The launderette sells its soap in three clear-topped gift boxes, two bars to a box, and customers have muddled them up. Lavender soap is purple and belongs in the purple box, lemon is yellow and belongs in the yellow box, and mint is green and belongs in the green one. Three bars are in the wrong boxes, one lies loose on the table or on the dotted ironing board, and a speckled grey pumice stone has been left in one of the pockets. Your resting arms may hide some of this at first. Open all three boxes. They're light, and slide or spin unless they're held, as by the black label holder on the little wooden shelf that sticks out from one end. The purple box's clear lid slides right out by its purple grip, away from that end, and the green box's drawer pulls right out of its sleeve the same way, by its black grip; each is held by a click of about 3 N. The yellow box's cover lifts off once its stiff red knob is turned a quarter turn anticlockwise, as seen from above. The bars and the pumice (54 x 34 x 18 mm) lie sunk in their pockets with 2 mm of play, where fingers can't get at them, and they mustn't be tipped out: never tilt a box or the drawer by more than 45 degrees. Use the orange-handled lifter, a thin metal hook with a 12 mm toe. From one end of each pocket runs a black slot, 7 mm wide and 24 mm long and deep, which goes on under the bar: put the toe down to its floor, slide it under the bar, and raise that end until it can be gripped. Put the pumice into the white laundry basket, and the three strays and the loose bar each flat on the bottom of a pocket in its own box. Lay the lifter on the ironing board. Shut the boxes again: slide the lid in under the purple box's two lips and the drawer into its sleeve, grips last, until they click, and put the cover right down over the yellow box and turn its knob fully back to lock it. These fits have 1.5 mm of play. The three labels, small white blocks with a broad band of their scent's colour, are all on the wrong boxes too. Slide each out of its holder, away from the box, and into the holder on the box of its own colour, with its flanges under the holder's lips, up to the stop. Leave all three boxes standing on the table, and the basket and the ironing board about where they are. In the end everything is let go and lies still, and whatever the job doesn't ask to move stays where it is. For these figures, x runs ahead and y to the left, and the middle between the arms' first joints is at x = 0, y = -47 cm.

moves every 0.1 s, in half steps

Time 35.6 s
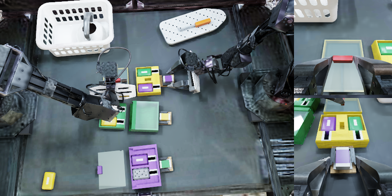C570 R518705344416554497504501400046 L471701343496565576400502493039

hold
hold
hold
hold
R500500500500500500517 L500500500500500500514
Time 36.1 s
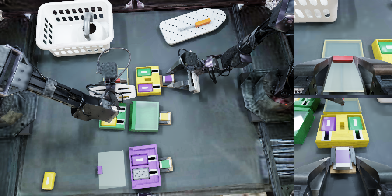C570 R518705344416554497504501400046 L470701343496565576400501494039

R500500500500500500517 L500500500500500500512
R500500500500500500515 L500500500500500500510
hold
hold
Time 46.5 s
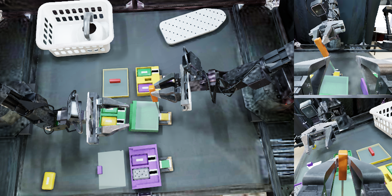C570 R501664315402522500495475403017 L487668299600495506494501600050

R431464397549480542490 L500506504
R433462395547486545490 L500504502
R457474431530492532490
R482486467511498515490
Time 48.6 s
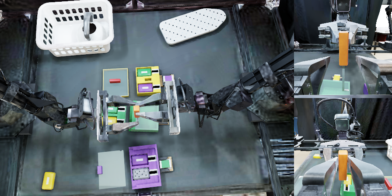C570 R491659300400501495505500400016 L494668300600496506494502600050

L508500501
hold
hold
hold
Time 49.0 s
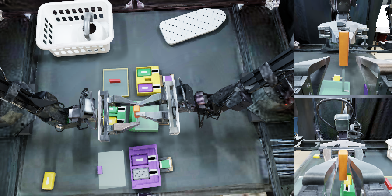C570 R491659300400501495505500400016 L495669300600496506495502600050

L500496500502500500460
L500498500500500500460
L500498500500500500464
L500496500500500500483
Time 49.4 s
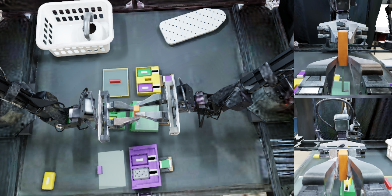C570 R491659300400501495505500400016 L495669300600496505495502600016

L500498502500500500485
L500498502500500500485
L500498500500500500485
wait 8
R500500500500500500531
R500500500500500500531
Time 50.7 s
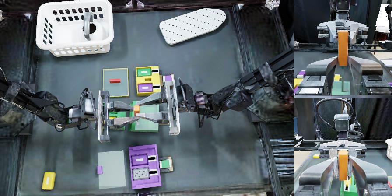C570 R491659300400501495505500400032 L495669300600497505495502600016

R500500500500500500523
R500500500500500500505
hold
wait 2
R506496504492480497500
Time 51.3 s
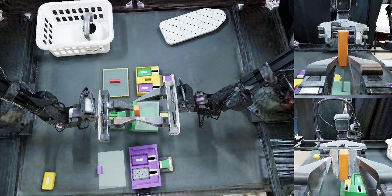C570 R491659299400501492508499400046 L495669300600497505495502600016

R512490507482462495500
R517488521485456489500 L500484498500512496490
R523488522489454485500 L500468496500524494490
R525492514499454480500 L498476500498542494490
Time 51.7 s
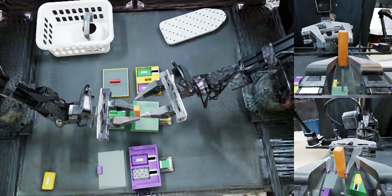C570 R493657301405503470530487405046 L495665299600493498502502600016

R525492510508456478500 L494498502496556496490
R519490509518460477500 L492514501496564500490
R517488509526462476500 L492524495496568502490
R513490511538468475500 L495528490500570504490
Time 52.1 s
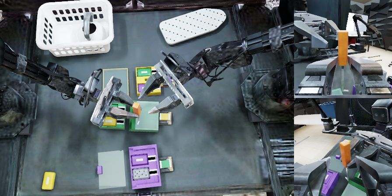C570 R497656302420523445553486416046 L495664299590490458542505591016

R509490513546472477500 L495526490502572504490
R499496508545480483500 L495528492510570503490
R490500503541486489500 L494528496516570503490
R490500501525494494500 L494522496512544503490
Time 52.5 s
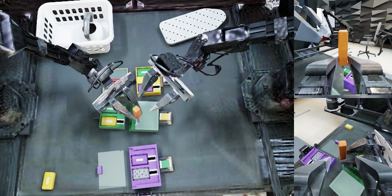C570 R497656303430546444562498421046 L494667297566495425575500566016

R494496496510498499500 L496516500506520502490
R496494498 L500510500500506502490
R496492500 L502506502
R496492500 L504506504
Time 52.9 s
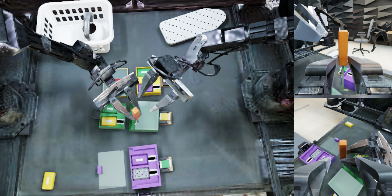C570 R497657303431548445562500422046 L493668297561496421579499561016

R496490498 L504506504
R496492498 L504504504
R498494498 L504500504
R498494500
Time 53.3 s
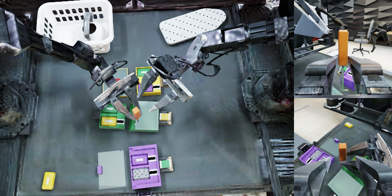C570 R497656303431547446562500422046 L494669297561496421579500561016

hold
hold
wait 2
R492504495502498500500
R487508489
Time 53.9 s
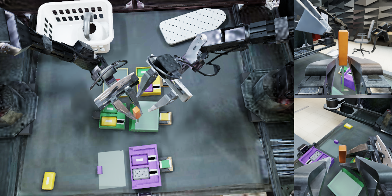C570 R496655302430547446562501422046 L494669297561496421579500562016

R481514485
R479520484500496498500
R481520487
R483520487
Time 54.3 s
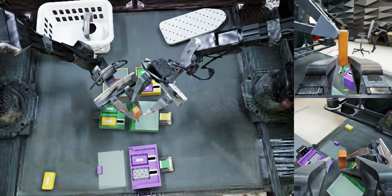C570 R493657300431547445563500422046 L494669297561496421579500562016

R485518487
R487518487
R490514493
R496514498
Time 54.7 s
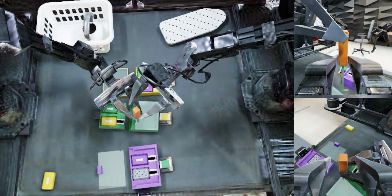C570 R491658298431547444563500422046 L494669297561496421579500561016

R498512500
R498510500
R498510500
R498510500
